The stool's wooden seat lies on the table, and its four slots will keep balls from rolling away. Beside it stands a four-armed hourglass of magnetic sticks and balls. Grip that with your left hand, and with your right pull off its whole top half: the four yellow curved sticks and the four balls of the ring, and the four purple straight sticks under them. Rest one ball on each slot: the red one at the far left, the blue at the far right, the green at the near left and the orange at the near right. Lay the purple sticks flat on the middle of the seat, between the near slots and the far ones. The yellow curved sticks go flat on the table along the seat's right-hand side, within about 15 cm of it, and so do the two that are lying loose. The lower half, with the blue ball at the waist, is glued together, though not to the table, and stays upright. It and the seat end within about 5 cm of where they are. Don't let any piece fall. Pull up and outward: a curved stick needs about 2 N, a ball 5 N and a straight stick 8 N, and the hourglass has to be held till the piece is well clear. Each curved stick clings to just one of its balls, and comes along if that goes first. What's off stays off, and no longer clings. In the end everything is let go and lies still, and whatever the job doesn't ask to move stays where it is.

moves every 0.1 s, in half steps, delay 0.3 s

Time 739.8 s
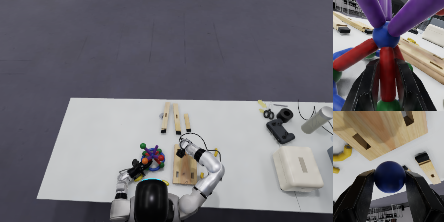C557 R528766366515592537418490557033e549706315 L477777348581499558555467423017e440765276

R529538490496504496490e509524497
R516530496
R507524502
R504524499
R504524496
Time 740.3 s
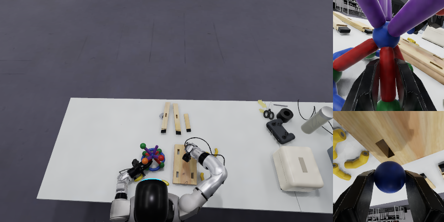C557 R535774363518592534419494558033e552709313 L477777348581499558555467423017e440765276

R506518495
R506518495
R506520495
R506524495
R504524496
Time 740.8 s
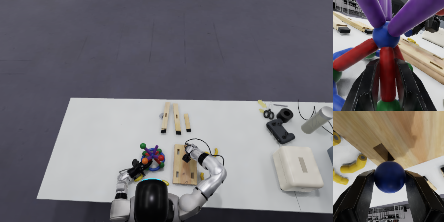C557 R535777364518592535419493558033e551711314 L477777348581499558555467423017e440765276

R506518495
R506512495
R506508495
R504508493
R504508493
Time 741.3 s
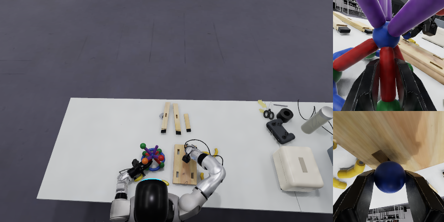C557 R535780364517592535419493558033e551713314 L477777348581499558555467423017e440765276

R504508493
R503506494
R502504496
R500504497
hold
hold
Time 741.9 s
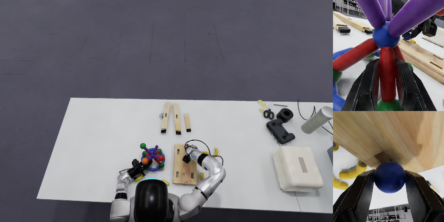C557 R536781363518592534419494558033e551713314 L477777348581499558555467423017e440765276

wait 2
R501500499499500499517
R500498500499500499517
R499478496500500500515
R496458493
R484426485
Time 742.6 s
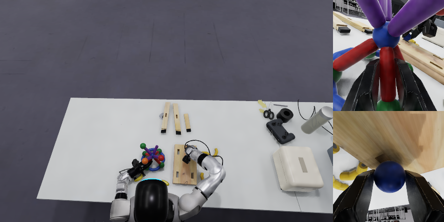C557 R536781363518592534419495558047e551712314 L477777348581499558555467423017e440765276

R471406481
R449396474496496507507
R432402468493496510507
R418414467490496512500
R418426467490496512500
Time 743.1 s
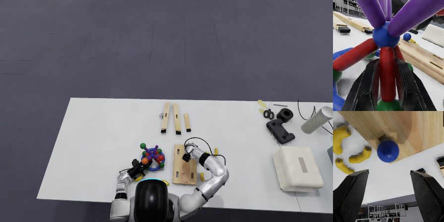C557 R533765361519592534420495559052e552706312 L477777348581499558555467423017e440765276

R422442472490496512500
R427450472491496514500
R430460472491498514500
R427466472491498514500
R426476470492496512500
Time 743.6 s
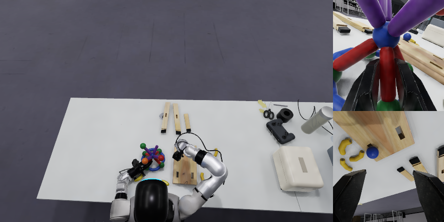C557 R517750355511595529418492557055e548699312 L477777348581499558555467423017e440765276

R425482469494496514500
R423488470494498514500
R422492472494498514500
R422494475494498514500e456482514
R423494476494498514500e454482513
